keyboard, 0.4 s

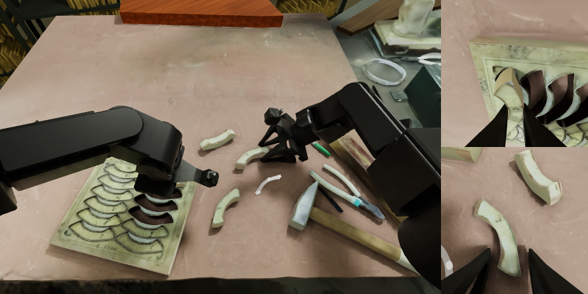R 109 484 331, -70 71 1, 0 -1 100, 43. L -122 459 238, -18 97 18, -19 15 -97, 17. Camera 500, 0 81 58, 100 0 0

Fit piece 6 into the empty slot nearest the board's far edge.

R> f1 x1 L> d1 r2 x17
